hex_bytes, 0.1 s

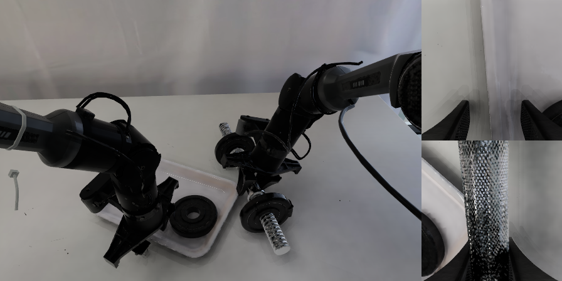R 61 429 397, -35 94 0, 91 34 22, 25. L -124 440 297, -7 98 17, 50 -11 86, 45. Camera 462, -2 61 79, 100 4 0

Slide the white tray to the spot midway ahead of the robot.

8047F47E08047E3812FFF800800800800800800BFE
